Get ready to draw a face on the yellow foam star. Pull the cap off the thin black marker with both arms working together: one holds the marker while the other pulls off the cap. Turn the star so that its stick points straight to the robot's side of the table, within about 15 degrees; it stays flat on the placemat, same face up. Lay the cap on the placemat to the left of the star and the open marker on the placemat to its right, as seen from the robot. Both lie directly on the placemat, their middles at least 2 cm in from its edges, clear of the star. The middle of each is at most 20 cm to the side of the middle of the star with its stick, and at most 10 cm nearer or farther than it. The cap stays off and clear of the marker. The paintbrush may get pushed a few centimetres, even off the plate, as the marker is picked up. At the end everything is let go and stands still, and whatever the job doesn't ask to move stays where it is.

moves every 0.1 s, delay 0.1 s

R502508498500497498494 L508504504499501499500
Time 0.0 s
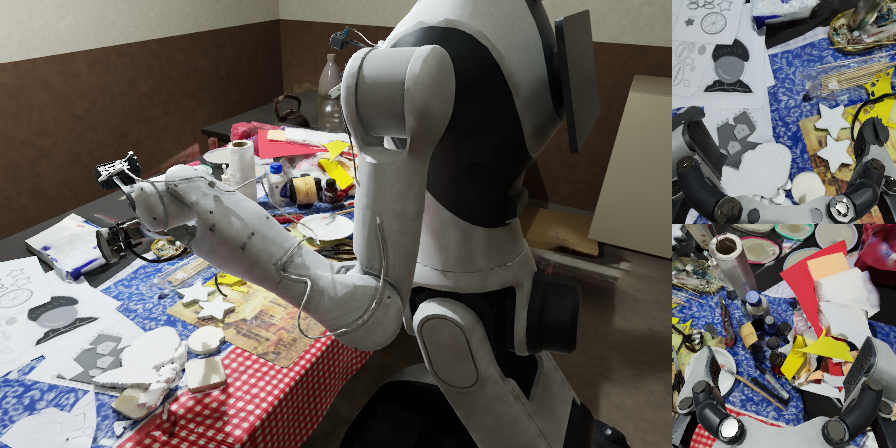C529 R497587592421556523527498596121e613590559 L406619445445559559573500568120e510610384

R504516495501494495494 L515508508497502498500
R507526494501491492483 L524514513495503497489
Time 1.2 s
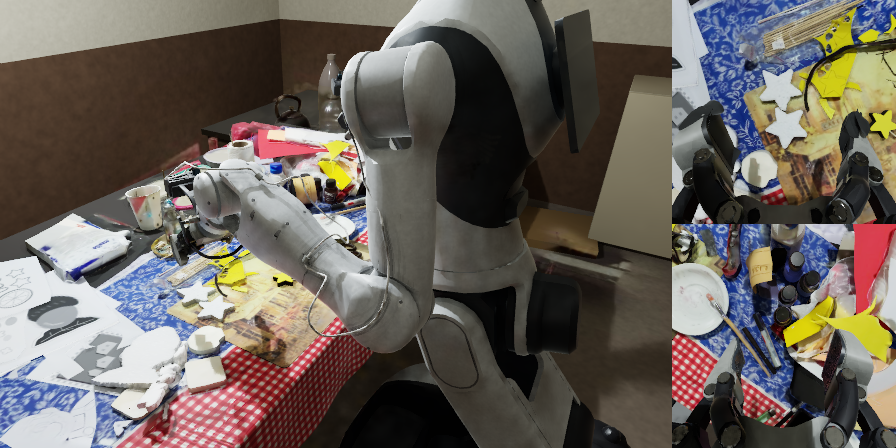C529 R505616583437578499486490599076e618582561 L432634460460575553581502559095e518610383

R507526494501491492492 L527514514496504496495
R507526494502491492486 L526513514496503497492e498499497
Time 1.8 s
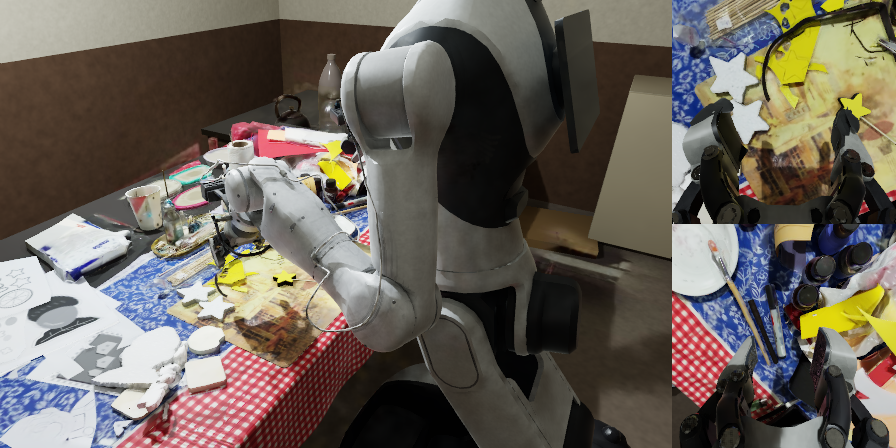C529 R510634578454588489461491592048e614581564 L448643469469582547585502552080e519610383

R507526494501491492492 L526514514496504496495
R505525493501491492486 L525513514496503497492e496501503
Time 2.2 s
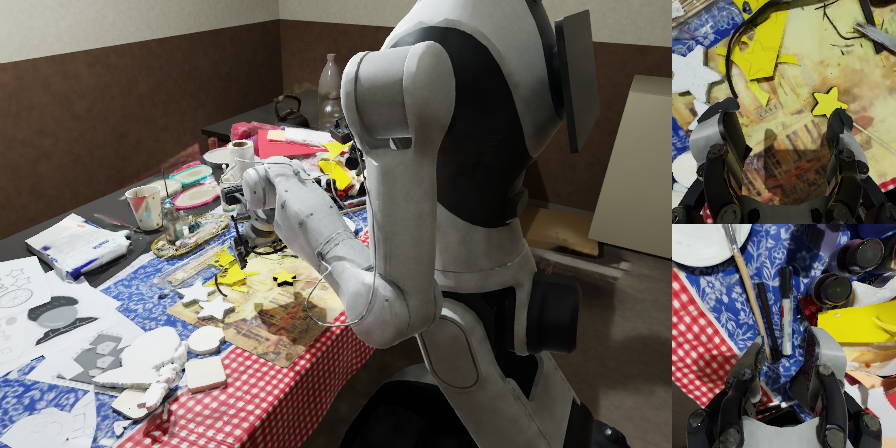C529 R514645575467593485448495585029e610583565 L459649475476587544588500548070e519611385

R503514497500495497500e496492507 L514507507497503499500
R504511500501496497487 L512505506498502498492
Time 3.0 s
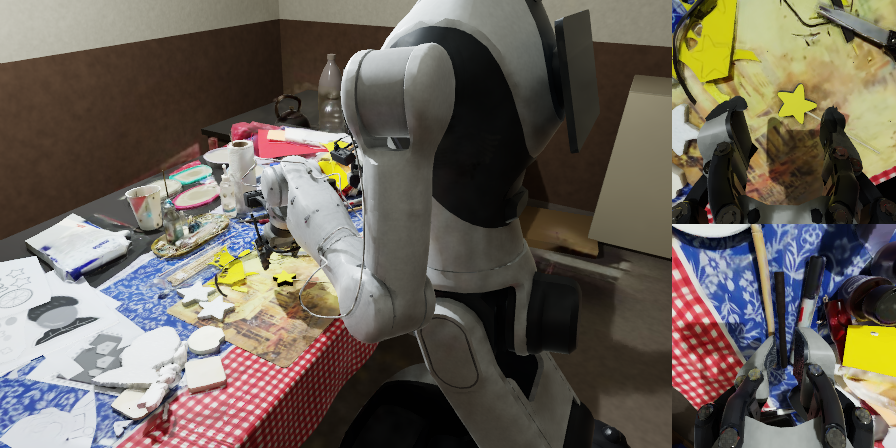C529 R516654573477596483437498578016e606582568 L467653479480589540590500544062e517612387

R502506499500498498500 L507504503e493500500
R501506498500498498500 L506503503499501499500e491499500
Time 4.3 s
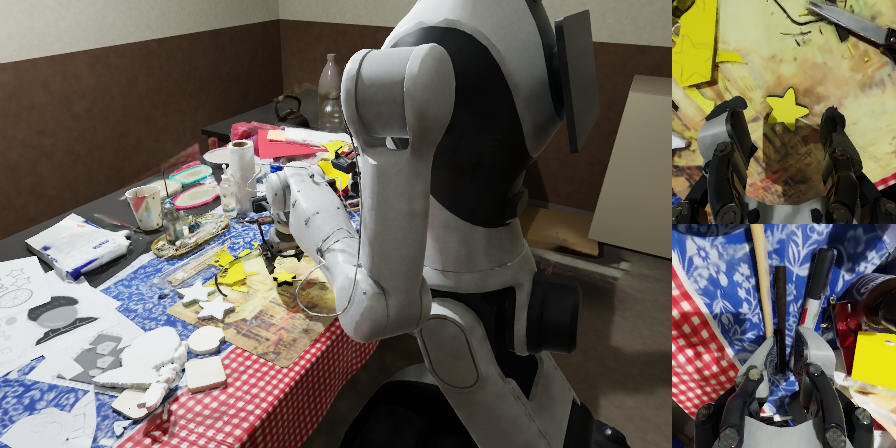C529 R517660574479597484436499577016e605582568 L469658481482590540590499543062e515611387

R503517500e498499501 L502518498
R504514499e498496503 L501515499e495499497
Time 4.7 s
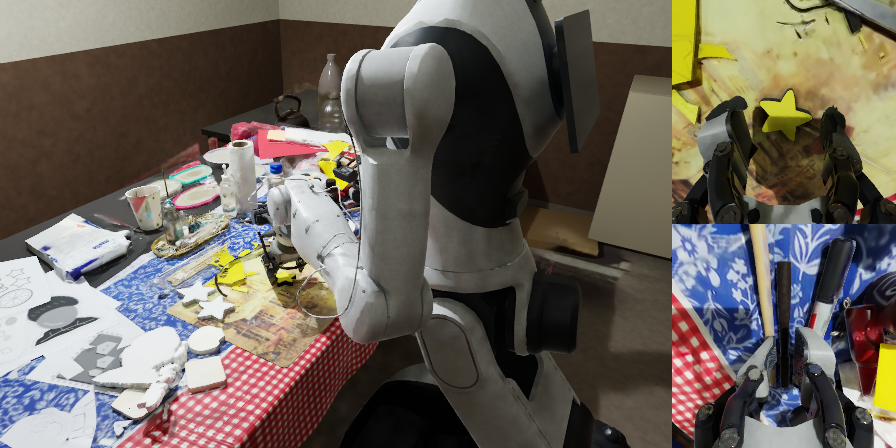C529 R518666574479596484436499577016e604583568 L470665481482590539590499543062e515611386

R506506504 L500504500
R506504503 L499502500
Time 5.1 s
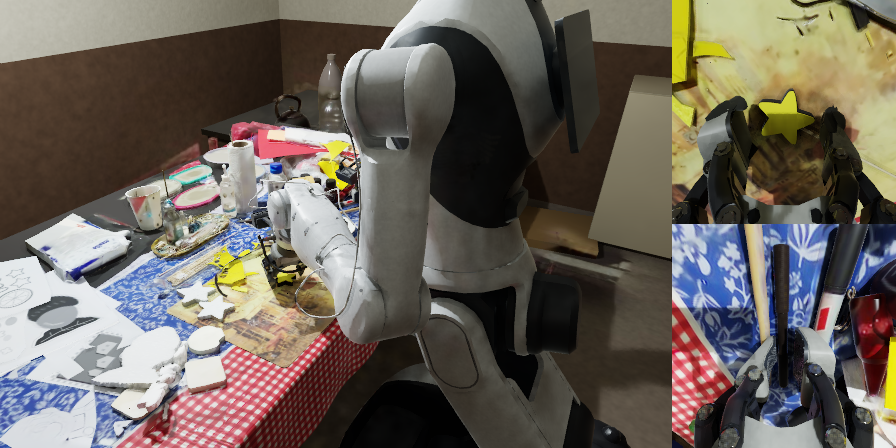C529 R520668575479596483436500577016e605581569 L470667481482590539590499543062e515611386

R506502505 L500501500
R505501504 L500501500
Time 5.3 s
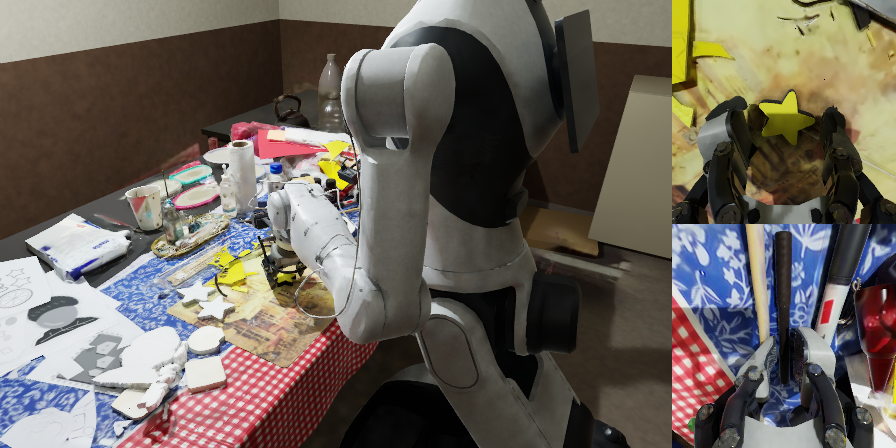C529 R522668577480596483436500577016e605579569 L470667480482590539590499543062e515611386

R505501504
R504501502500500500484 L500501499499500500476
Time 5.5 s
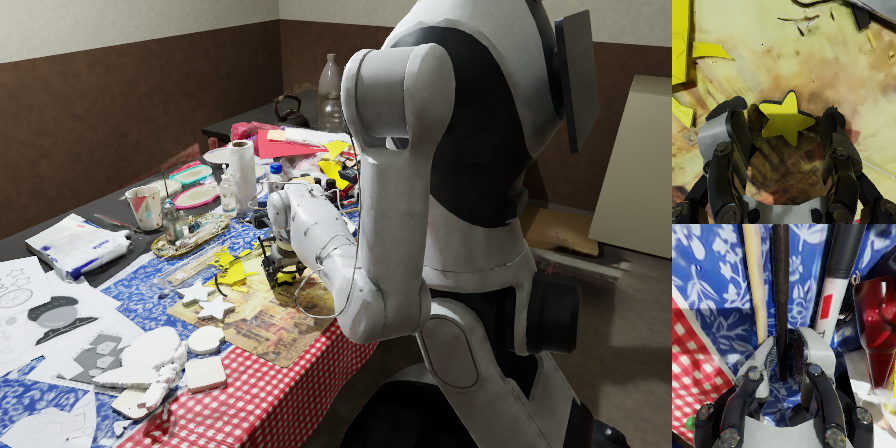C529 R522668577480596484436499577016e606579570 L470667481482590539590499543062e515611386

R502501500500500500484 L500501500499500500476
R500500500500500500492 L500500500500500500484
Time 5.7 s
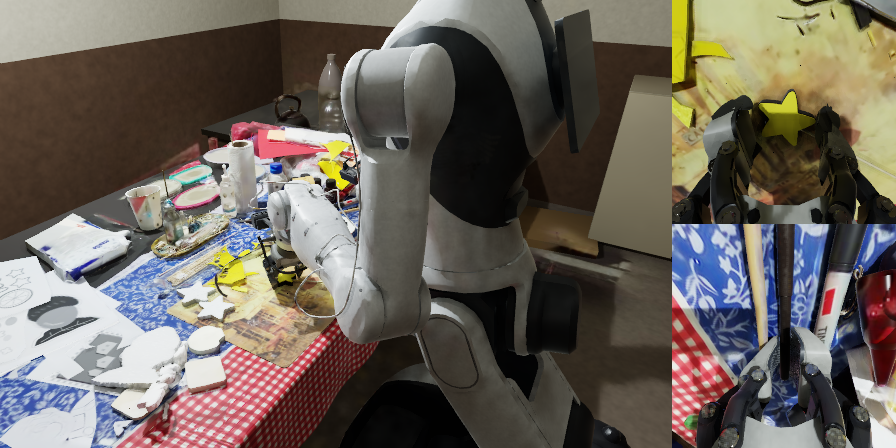C529 R523668578480596484436499577009e606579570 L470667480482591538590500543047e515611386

R500500500500500500492 L500500500500500500491e496499498
R500500499500500500492 L500500500500500500491
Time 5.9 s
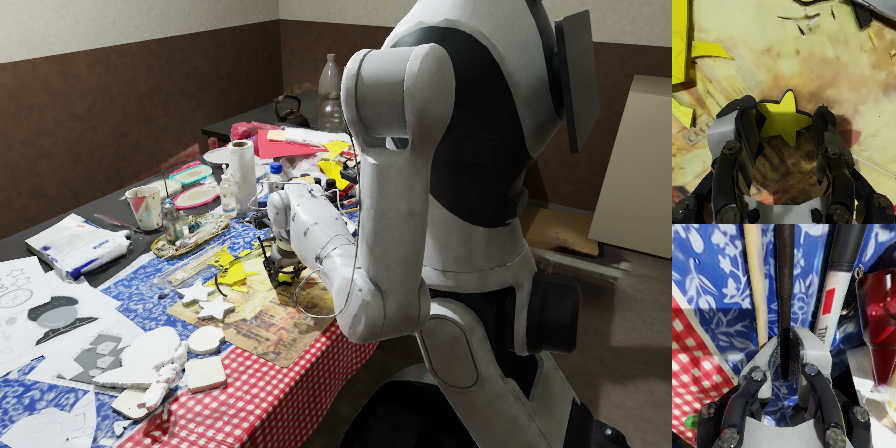C529 R523668578480596484436499577009e606579570 L470667480482591539590499543047e514611386

L500500500500500500491
hold
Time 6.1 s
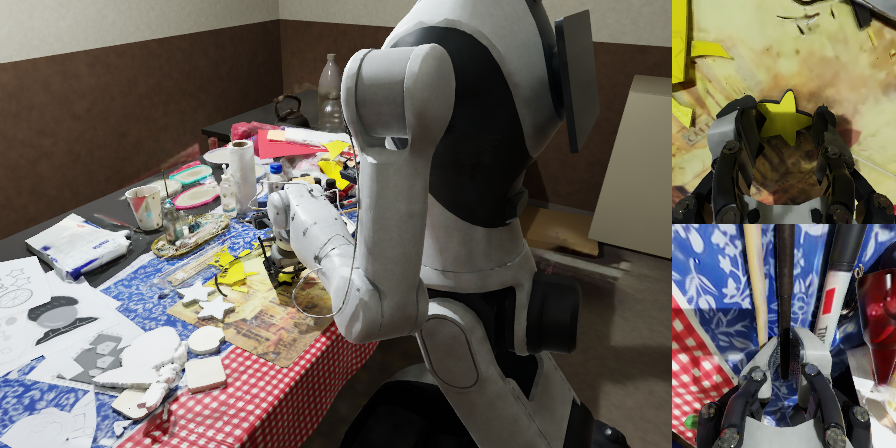C529 R523668578480596484436499577009e606579570 L470667480482591538590500543047e514611385

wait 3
R500496500 L500500500500504500490
R500491500 L500500500500508500490
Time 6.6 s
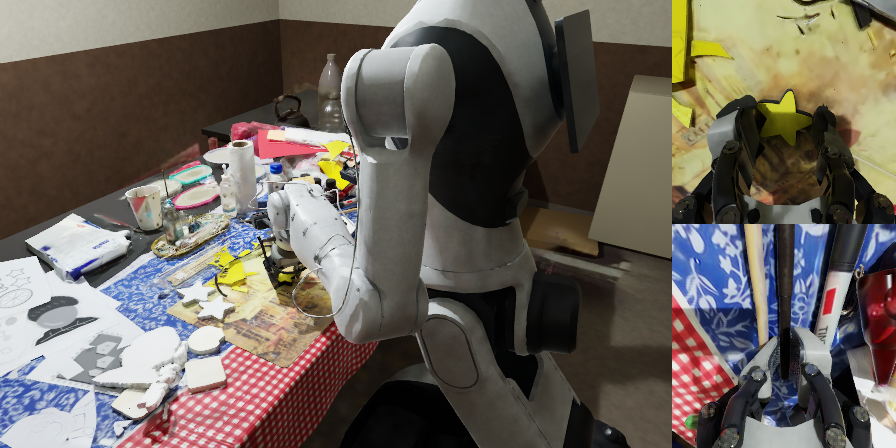C529 R523668577480597484436500577009e606578570 L470667481483591539591499541047e513611385

R499483501 L499500500500513501490
R499478502 L499500500500516501490
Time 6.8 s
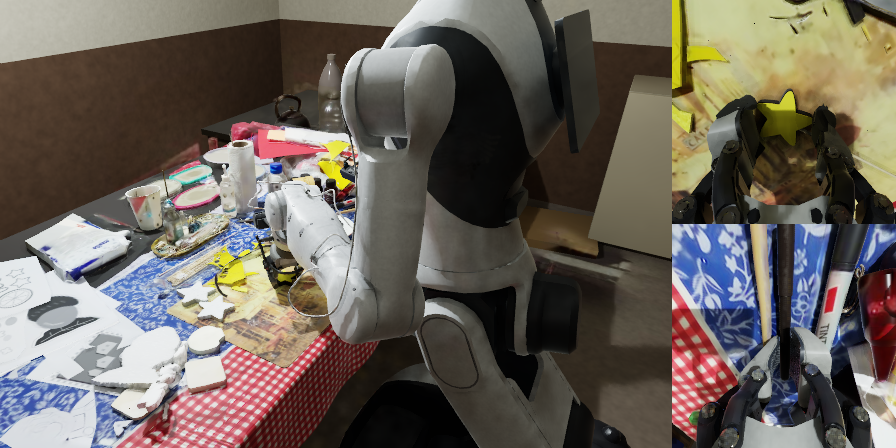C529 R523666577480597483436500577009e607577570 L470667481487590541594499533047e511610384

R498475502 L499500499500518500490
R498476502 L499500499499518500490
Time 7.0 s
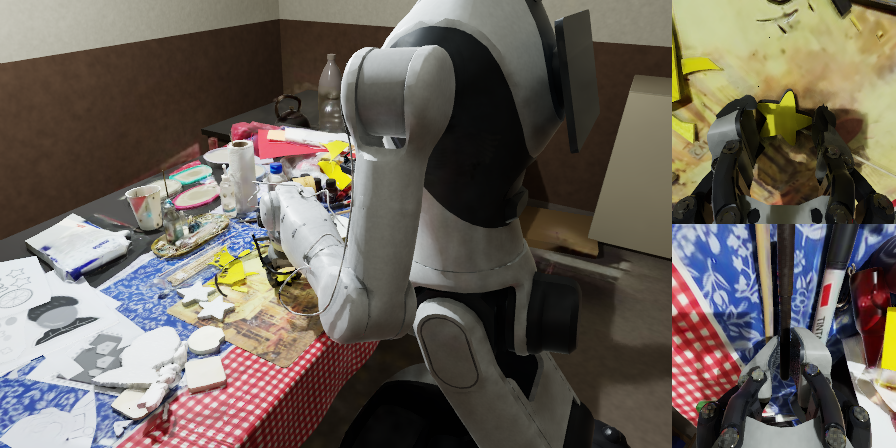C529 R523661577480597483436500577009e608575571 L471667481493590542598499520047e507609383

R498476500 L497500499499517501490
R498476498e503483505 L498500500500517501490
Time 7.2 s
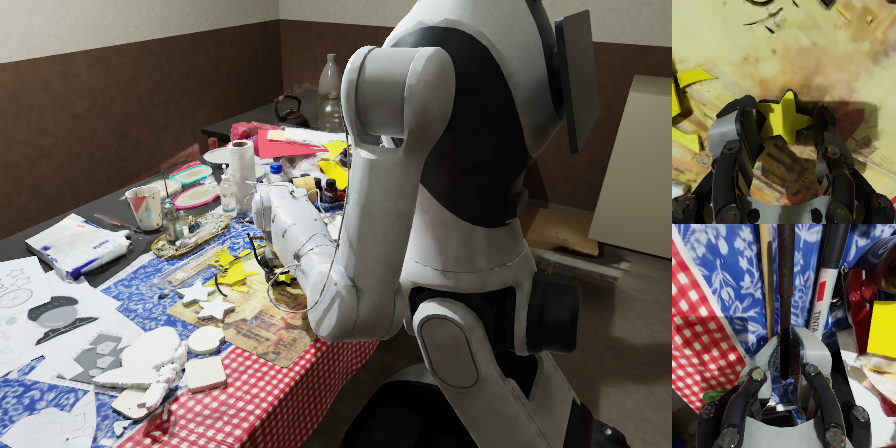C529 R523657577480597483436500577009e608572572 L471667481498590543600499508047e504608382

R496478494e502485505 L498500499500514501490
R497480490 L499500499500510500490
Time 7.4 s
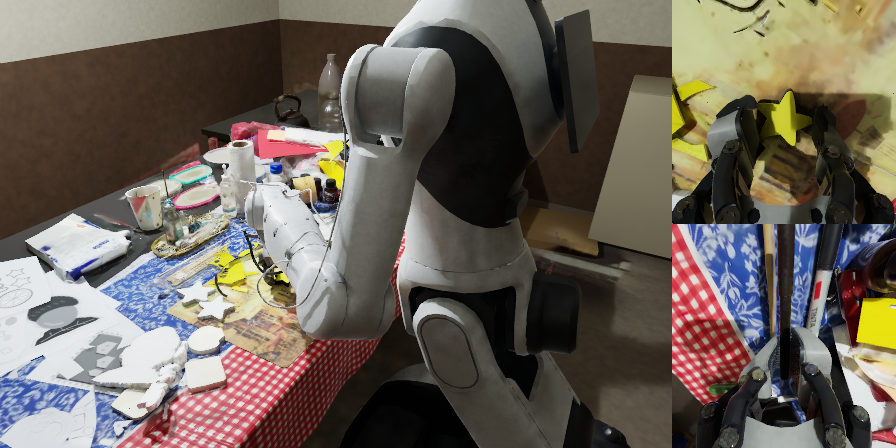C529 R523653576480597483436500577009e609570572 L470667481501590543600499499047e501608382

R496484485 L499500500500505500517
R496486482 L499500500500502500517e492497499
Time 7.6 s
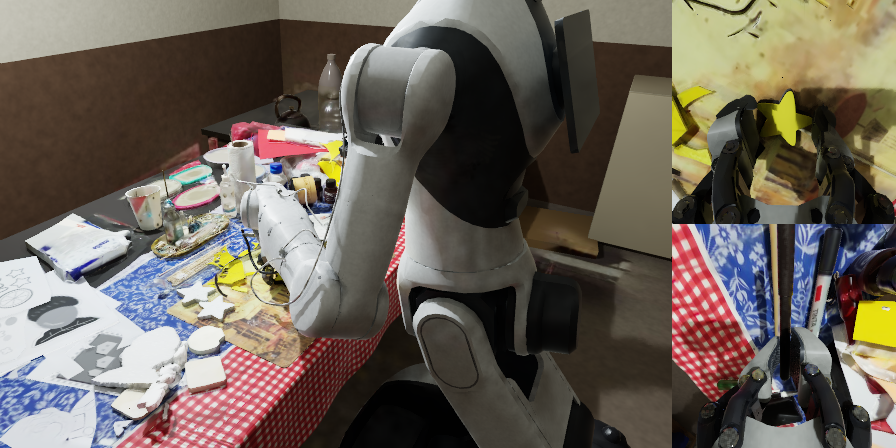C529 R522649573480597484436500577009e609568573 L470667480504590543600499493050e499607382

R495488481 L500490500500501500513e492496497
R495488481 L499480499
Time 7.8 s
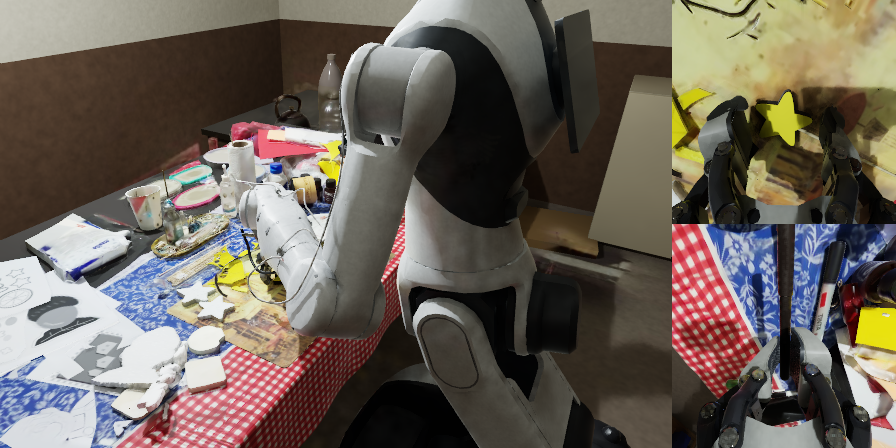C529 R521647569480597484436500577009e610567573 L470666480505590542600499492062e498606381

R496491487 L499476501
R498495493 L497480501
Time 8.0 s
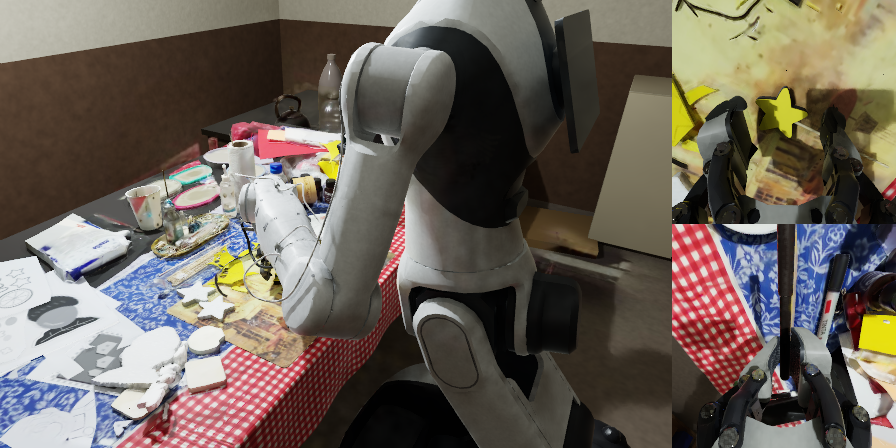C529 R521645566480597483436500577009e610567573 L471661480505590542600499492062e497606381

R499497498 L497484500
R499498498 L497487500e488494497
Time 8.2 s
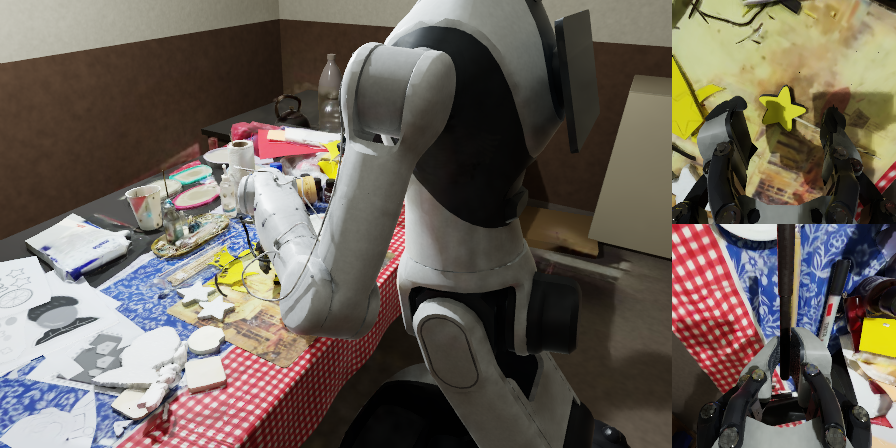C529 R521644565480597484436500577009e610567573 L471658480505590543600499492062e495605381

R499498498 L498489500e486493496
R499498498 L498491500
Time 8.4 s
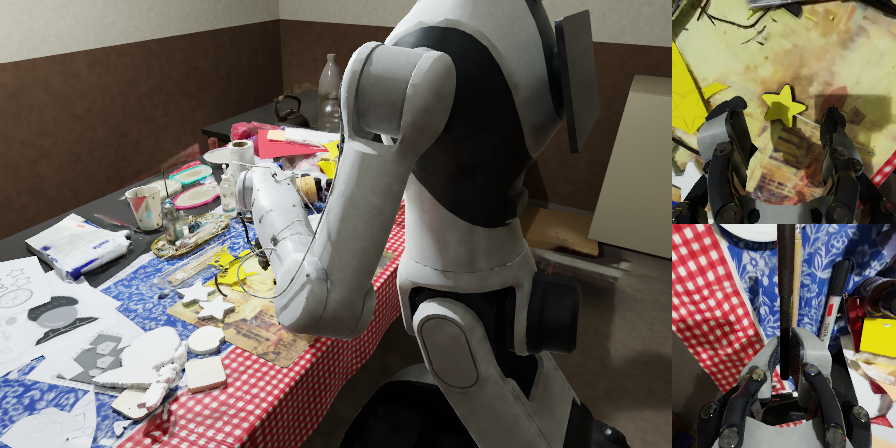C529 R521644565480597484436500577009e610567573 L470656480504590543600499492062e494604380

R499498499 L500492500
R499498499 L500493500
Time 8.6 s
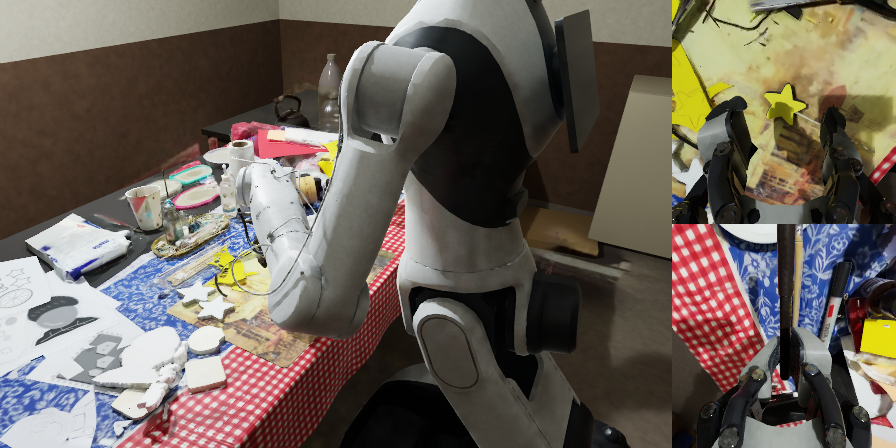C529 R521644565480597484436500577009e610567573 L470654480504590543600499492062e493604380

R499498499 L499492500e487492497
R499498499 L498493500e484490496
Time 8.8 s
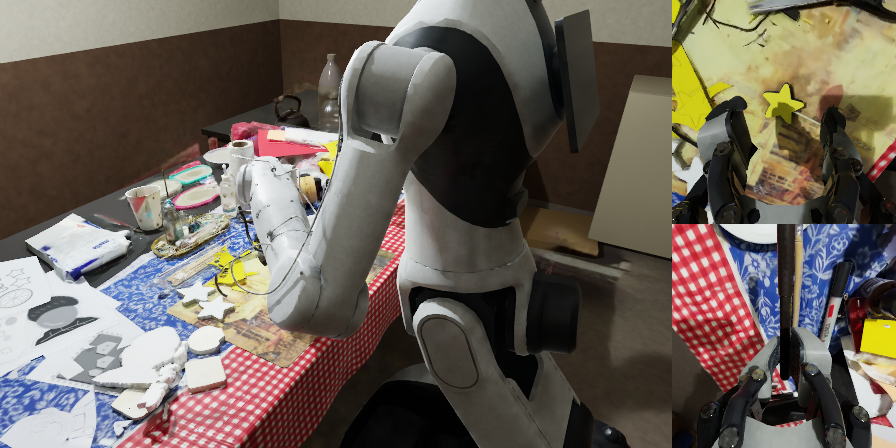C529 R521644564480597484436500577009e610567573 L471653480505590543600498492062e491603379

L498496499
hold
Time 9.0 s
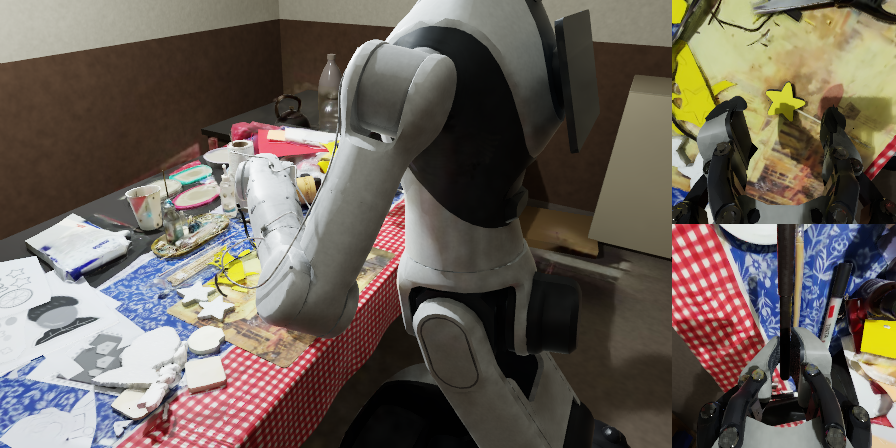C529 R521644564480597484436500577009e610567573 L470652480504590543600499492062e489601379

hold
hold
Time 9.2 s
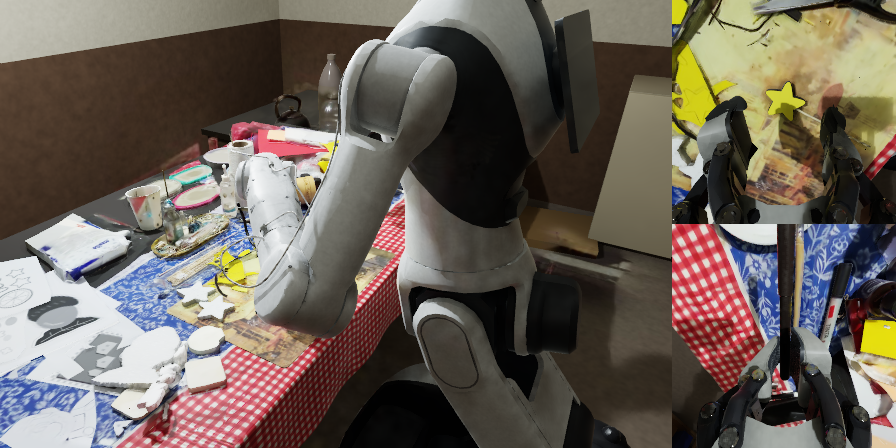C529 R520643564480597484436499577009e610567573 L470652480504590543600499492062e489601378

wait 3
R497500492497503500492 L500498502501497498500
R493500484495507501492 L501497503502494496500
R488501474493510502492 L501494504503490493496
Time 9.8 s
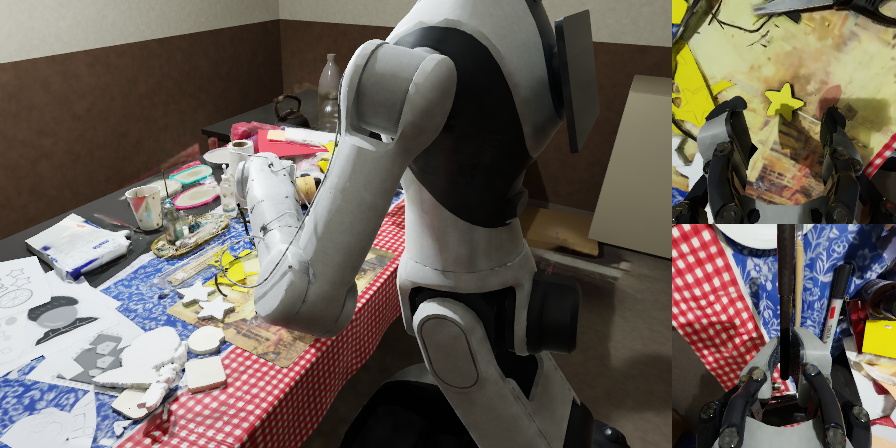C529 R519643562478596482440502580009e609567573 L470651481505590544600497496062e489601378

R487502466491512501492 L502493505504488491500e500498495
R491502473493508501492 L500495504503492494500e496495494
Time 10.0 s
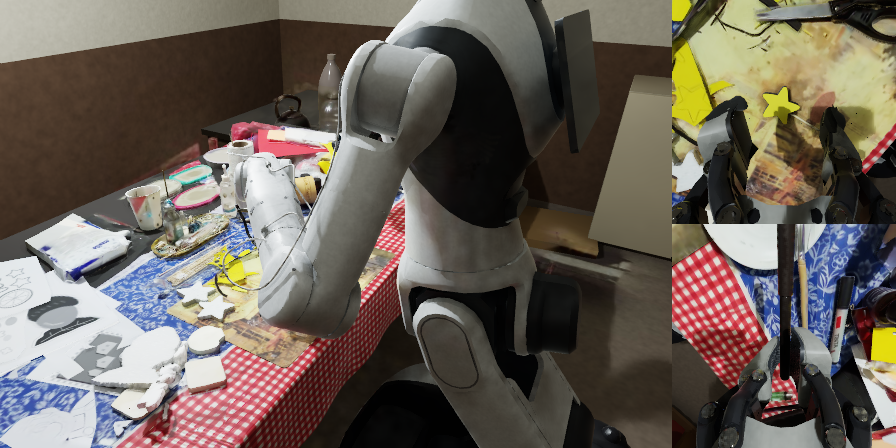C529 R516643556475594478448506585009e609569573 L471650482507588548599489505060e489601378

R491502473493508501492 L499496502503492495495
R488502468492512501492 L501494504504489492495
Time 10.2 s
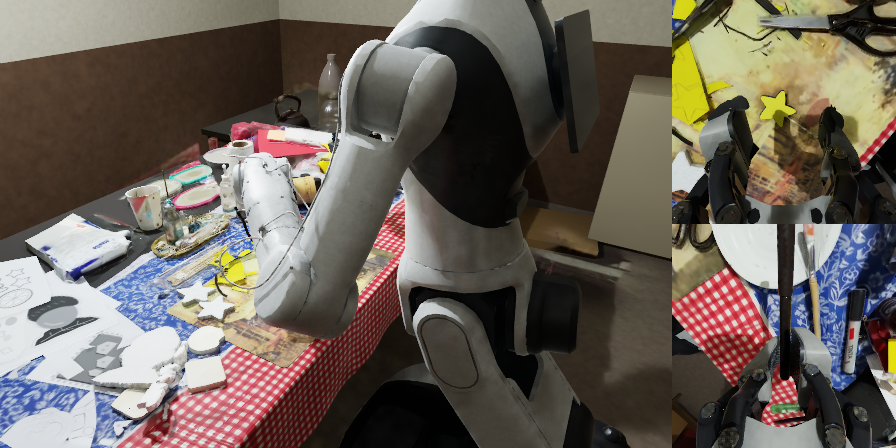C529 R515643552474594476454509588009e608571572 L471649483507586550599486509058e489601377

R490502472493508501492 L501495502503491494500
R491502472493507502492 L501495503503491494500
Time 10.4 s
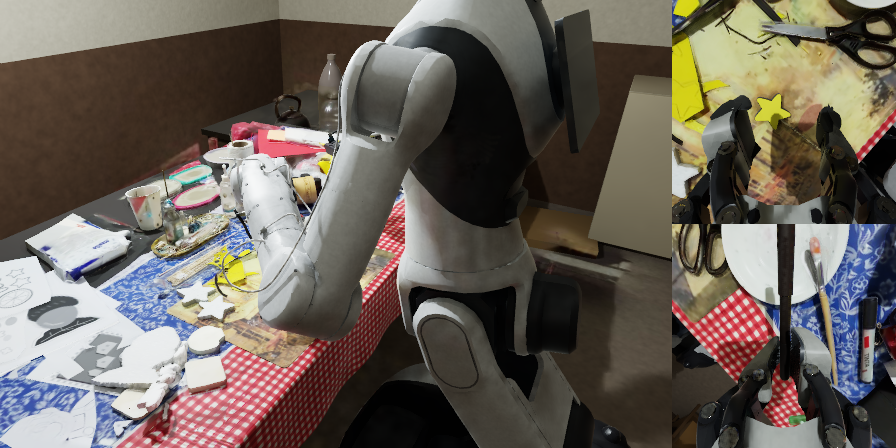C529 R513644545471592473460514590009e607573572 L471648483508585552597481516055e491601377

R488502469492511502492 L502493505504489492500e504499495
R491501472493508501492 L501495504504492494500e501498495
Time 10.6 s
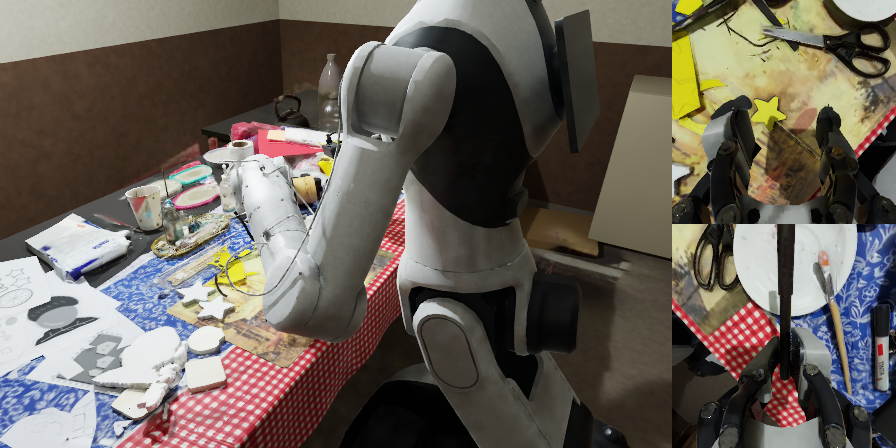C529 R511644540468590472468518593009e607575571 L472646485508582556594475523055e492601376

R491501472492508501492 L500496502503492494493
R487502469491512502492 L501495503504489491493
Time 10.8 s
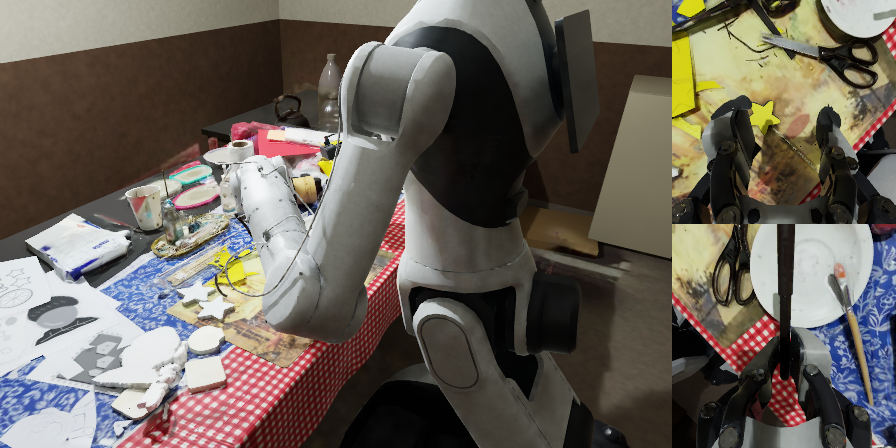C529 R509644535465589470473522594009e606577570 L472646485509581558592471527053e493601375

R491502473493509501492 L501495504503491494495
R492502472493508501492 L501495503503491494495
